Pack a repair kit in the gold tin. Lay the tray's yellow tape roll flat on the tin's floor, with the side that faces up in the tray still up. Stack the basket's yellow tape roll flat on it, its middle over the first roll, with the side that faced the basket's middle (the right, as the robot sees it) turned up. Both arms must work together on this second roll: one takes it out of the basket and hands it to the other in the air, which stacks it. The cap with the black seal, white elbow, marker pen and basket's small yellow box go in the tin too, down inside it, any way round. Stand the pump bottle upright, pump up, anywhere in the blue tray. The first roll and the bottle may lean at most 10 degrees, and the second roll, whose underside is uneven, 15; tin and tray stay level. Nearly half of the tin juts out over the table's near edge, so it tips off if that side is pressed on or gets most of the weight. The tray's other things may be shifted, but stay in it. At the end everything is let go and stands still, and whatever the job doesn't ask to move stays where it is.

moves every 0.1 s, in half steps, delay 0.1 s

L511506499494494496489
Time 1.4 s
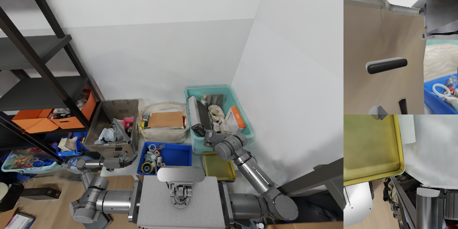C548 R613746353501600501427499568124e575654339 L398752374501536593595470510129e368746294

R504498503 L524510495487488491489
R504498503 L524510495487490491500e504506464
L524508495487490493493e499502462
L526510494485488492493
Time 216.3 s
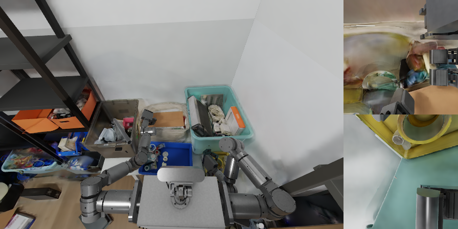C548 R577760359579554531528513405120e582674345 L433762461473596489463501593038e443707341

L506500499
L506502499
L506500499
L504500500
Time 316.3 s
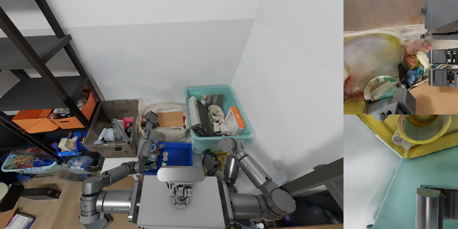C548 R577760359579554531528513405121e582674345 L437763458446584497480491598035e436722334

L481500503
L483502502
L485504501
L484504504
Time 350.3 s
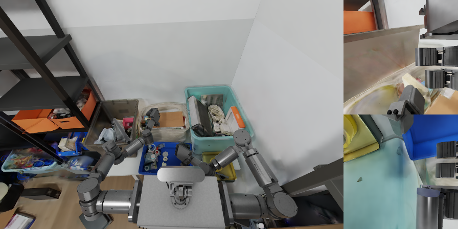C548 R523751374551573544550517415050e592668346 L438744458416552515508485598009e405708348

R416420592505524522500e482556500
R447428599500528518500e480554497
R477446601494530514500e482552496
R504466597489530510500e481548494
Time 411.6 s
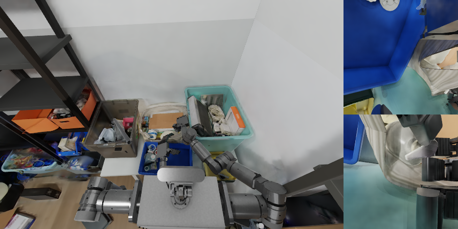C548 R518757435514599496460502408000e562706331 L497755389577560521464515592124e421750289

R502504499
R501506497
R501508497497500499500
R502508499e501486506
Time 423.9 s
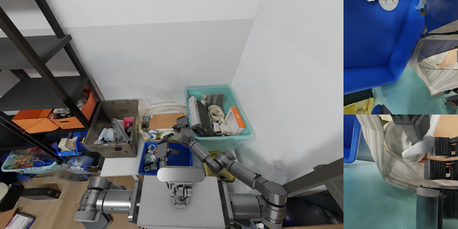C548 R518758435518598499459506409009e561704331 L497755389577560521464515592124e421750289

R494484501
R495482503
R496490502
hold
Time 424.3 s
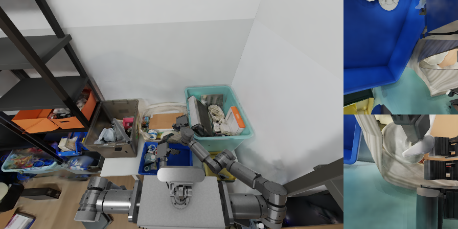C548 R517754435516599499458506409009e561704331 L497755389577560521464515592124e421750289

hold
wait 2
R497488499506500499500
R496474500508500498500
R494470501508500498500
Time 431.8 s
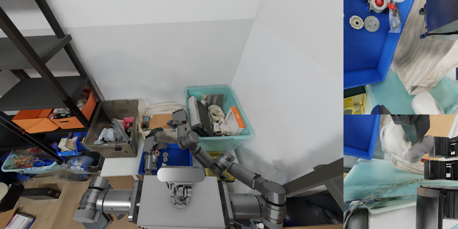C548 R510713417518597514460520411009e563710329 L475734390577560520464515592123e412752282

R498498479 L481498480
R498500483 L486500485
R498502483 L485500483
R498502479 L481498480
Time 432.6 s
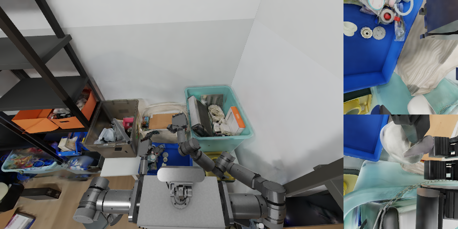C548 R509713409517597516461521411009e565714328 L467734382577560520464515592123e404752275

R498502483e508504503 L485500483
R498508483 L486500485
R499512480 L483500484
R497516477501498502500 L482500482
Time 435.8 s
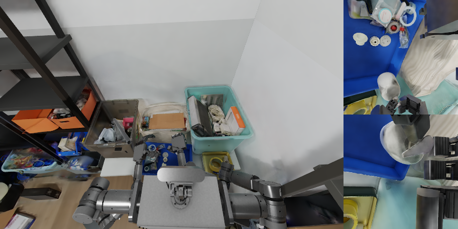C548 R507747388513597518465522409009e575732316 L460733374577561520464515592123e395751269

R500518496
R500522496
R501518497
R501516497
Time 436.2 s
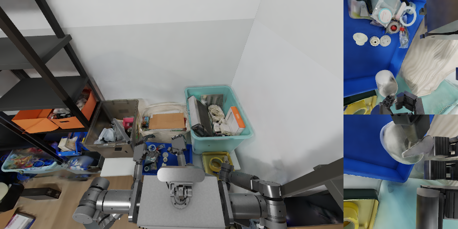C548 R507751387513597518465522409009e575733315 L460733374577561520464515592123e395751269

R501514497
R499514498
R499512498
R499510498
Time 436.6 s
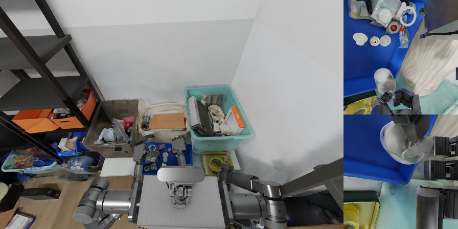C548 R507754387514597518465522409009e575734314 L460733374577561520464515592123e395751269

R499508498
R501508497
R501508497
R499508498
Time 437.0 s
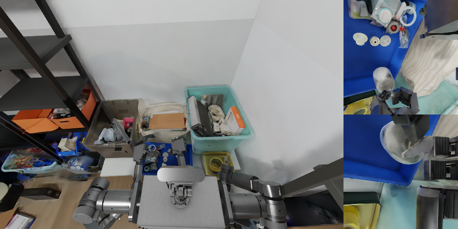C548 R507756387514597518465522409009e576734314 L460733374577561520464515592123e395751269

R500506500
R500506500
R500506500
R499506498
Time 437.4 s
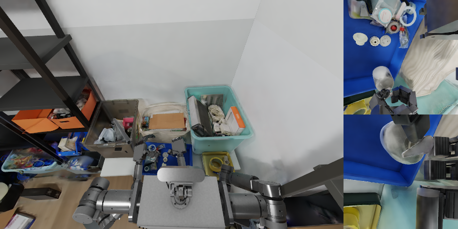C548 R507757386514597518465522409009e576735313 L460733374577561520464515592123e395751269

R499504498
R500504500
R500504500
R500504500
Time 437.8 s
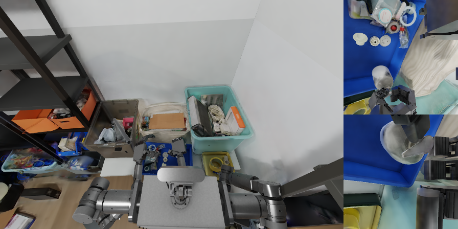C548 R507758386514597518465522409009e576735313 L460733374577561520464515592123e395751269

R499504498
R499504498
R500506500
R500506500
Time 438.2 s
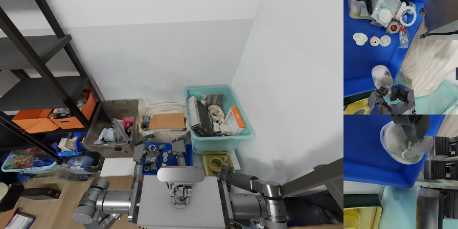C548 R507759386514597518465522409009e576735313 L460733374577561520464515592123e395751269

hold
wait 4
R502502499
R500504500
R500506500
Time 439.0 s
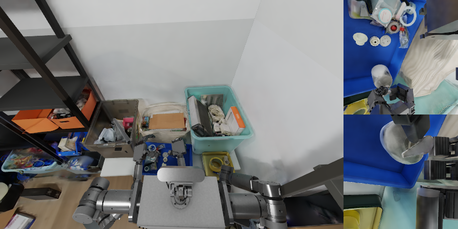C548 R507760386514597518465522409009e576735313 L460733374577561520464515592123e395751269

R500506500
R500504500
R500504500
R500506500
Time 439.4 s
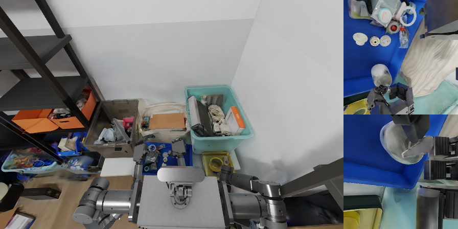C548 R507761386514597518465522409009e576735313 L460733374577561520464515592123e395751269

R502504499
R502504499
R500504500
R499504498
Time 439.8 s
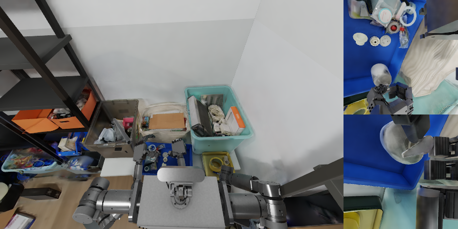C548 R507762386514597518465522409009e576736312 L460733374577561520464515592123e395751269

R499506498
R500506500
R500504500
R500506500
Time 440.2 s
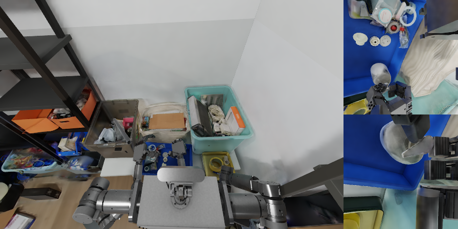C548 R507763386514597518465522409009e576736312 L460733374577561520464515592123e395751269

R502504499
R502504499
R500506500
R500504500
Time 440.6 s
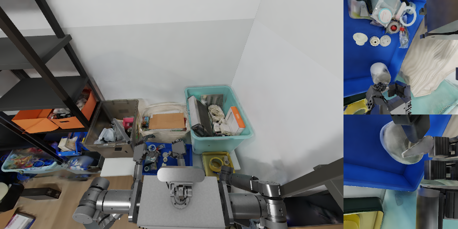C548 R507764386514597518465522409009e576736312 L460733374577561520464515592123e395751269

R500504500
R500506500
R500506500
R500504500
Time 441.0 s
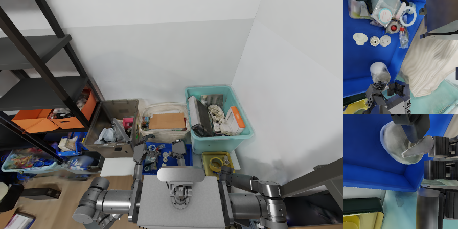C548 R507765386514597518465522409009e576736312 L460733374577561520464515592123e395751269

R500504500
R500504500
R500504500
R502504499
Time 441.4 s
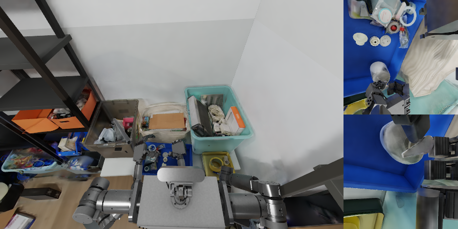C548 R507766386514597518465522409009e576736312 L460733374577561520464515592123e395751269

R502506499
R500506500
R500504500
R500504500
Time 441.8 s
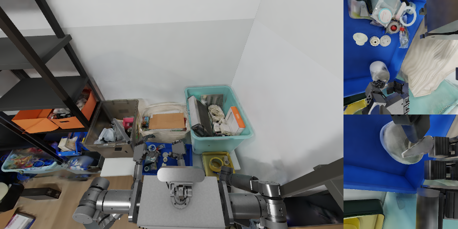C548 R507767386514597518465522409009e576736311 L460733374577561520464515592123e395751269

R500504500
R500506500
R500506500
R502504499
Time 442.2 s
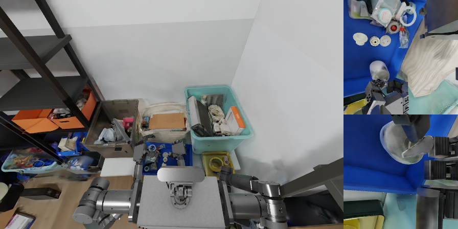C548 R507768386514597518465522409009e576736311 L460733374577561520464515592123e395751269

R499504498
R500506500
R502506499
R500504500
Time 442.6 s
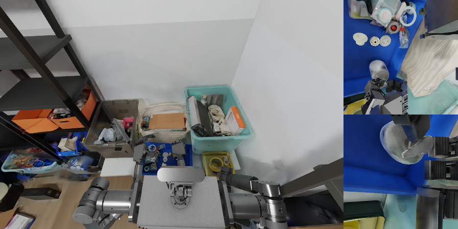C548 R507769386514597518465522409009e576736311 L460733374577561520464515592123e395751269

R500504500
R502504499
R500504500
R500506500
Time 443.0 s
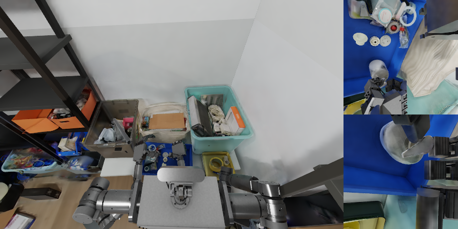C548 R507770386514597518465522409009e576736311 L460733374577561520464515592123e395751269

R502506499
R500504500
R500504500
R500506500
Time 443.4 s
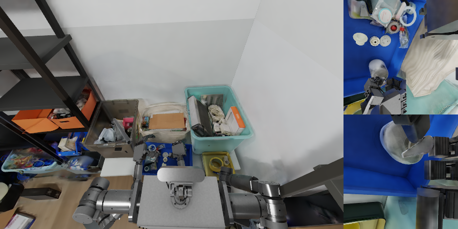C548 R507771386514597518465522409009e575736311 L460733374577561520464515592123e395751269

R500504500
R500504500
R500506500
R502506499
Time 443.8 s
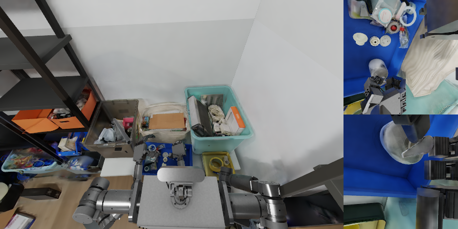C548 R507772386514597518465522409009e575736311 L460733374577561520464515592123e395751269

R502504499
R500504500
R500504500
R500506500
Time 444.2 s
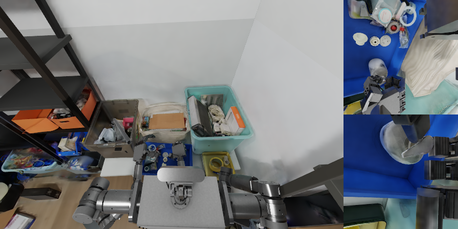C548 R507773386514597518465522409009e575737310 L460733374577561520464515592123e395751269

R500504500
R499504498
R500506500
R500500500
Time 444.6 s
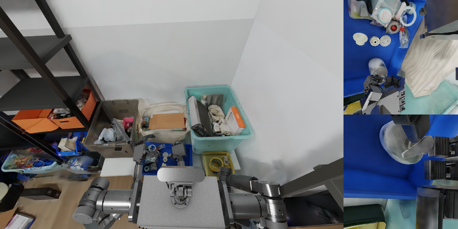C548 R507773386514597519465523409009e575737310 L460733374577561520464515592123e395751269

R500500500
R498504501
R499502503
R497502504
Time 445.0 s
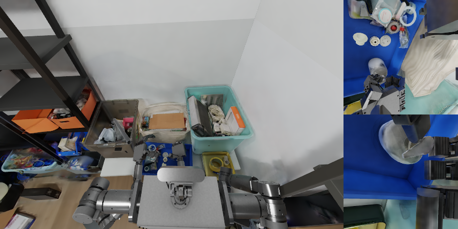C548 R507773386514597519465523409009e575736310 L460733374577561520464515592123e395751269

R497502504
R497502504
R500502504
R500502504
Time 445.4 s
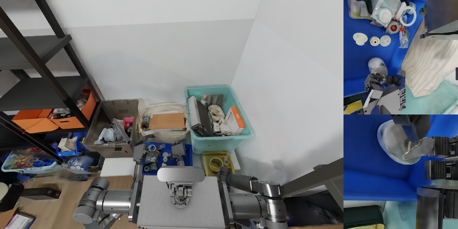C548 R506774387514597519466523409008e574736310 L460733374577561520464515592123e395751269

R497502504
R497502504
R497500504
R500500504
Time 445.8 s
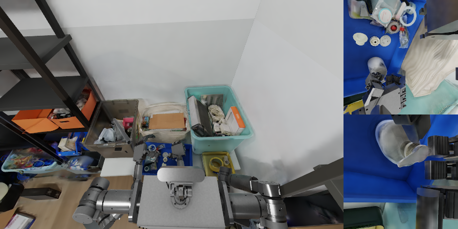C548 R506774388514597519466522409008e573736311 L460733374577561520464515592123e395751269

R500502504
hold
hold
hold
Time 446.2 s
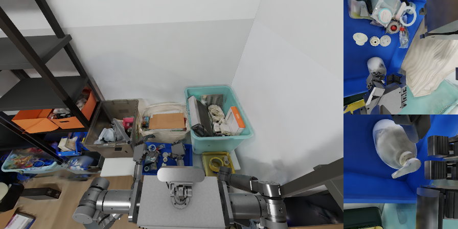C548 R506775388514597518466522409008e573735311 L460733374577561520464515592123e395751269

hold
R495490503
R491478505
R491464505500500500509
R492458506500500500508
R493450504501500502509
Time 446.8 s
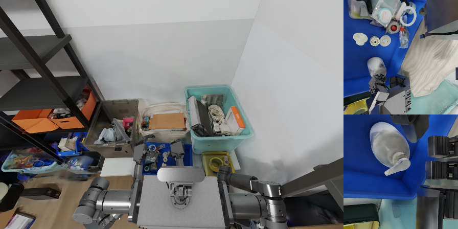C548 R504769389515597519466523409013e572734312 L460733374577561520464515592123e395751269

R496444500501500502507
R498438496498500501509
R499434494498500501506
R499440494501500502506
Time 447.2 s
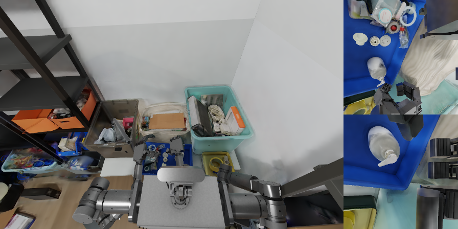C548 R503758389514597519466523409023e572733314 L460733374577561520464515592123e395751269

R500448496501500502505
R499474498
R500494500
hold
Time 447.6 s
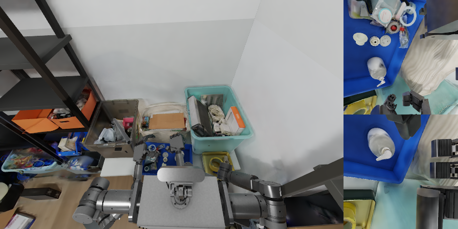C548 R503748389514597520466523409028e572731316 L460733374577561520464515592123e395751269

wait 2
R490508503502492499500
R481516503504484498500
R479520504505480497500
R488512504504488498500
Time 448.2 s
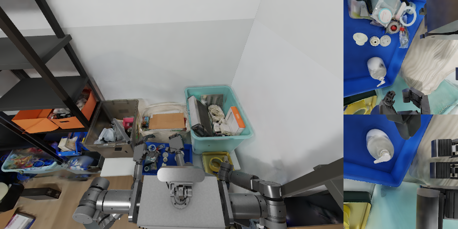C548 R501750389513597522473525407028e574732316 L460733374577561520464515592123e395751269

R488512504504488500492
R482516505506482499492
R483520506505480497500
R485516505504484498500
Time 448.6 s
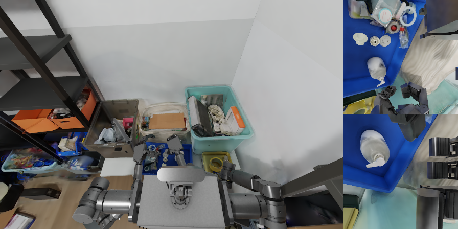C548 R497753390510596527484528405019e579733318 L460733374577561520464515592123e395751269

R484516504505484497500
R480516505506482499500
R480518505506482499500
R485516505505484497500
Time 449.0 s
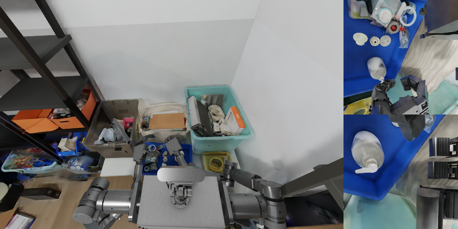C548 R493757390507595531496531405019e583733320 L460733374577561520464515592123e395751269

R487518505505484497492
R487520505504486498492
R487522505504486498500
R485522505506486499500
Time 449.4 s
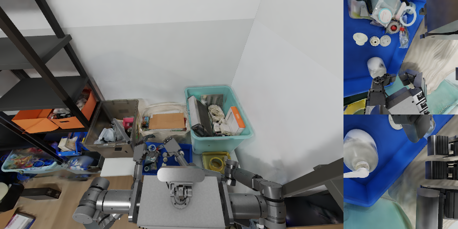C548 R490761391504594535507534406010e585733321 L460733374577561520464515592123e395751269

R491518505505488497500
R496518502502494499500
R499520503
R499520503502498499500
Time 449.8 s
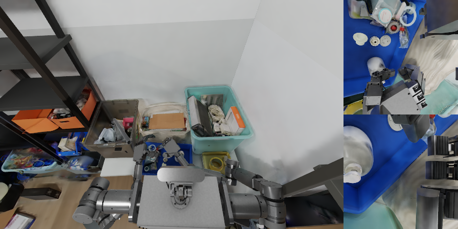C548 R488765393502593537513537408010e586733322 L460733374577561520464515592123e395751269

R498516501
R500516500
R500514500
R501512502
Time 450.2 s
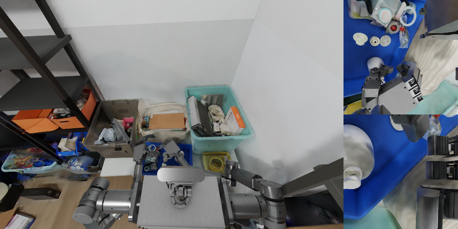C548 R488768393502593538514537408010e585733321 L460733374577561520464515592123e395751269

R500508500
R500508500
R500510500
R500510500
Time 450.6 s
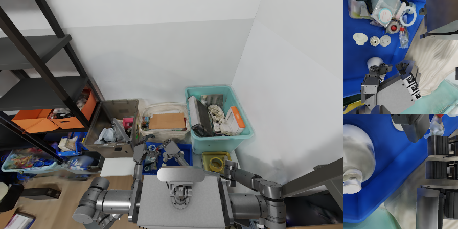C548 R488771393502593538514537408010e585733320 L460733374577561520464515592123e395751269

R500508500
R500506500
R500506500
R501506502
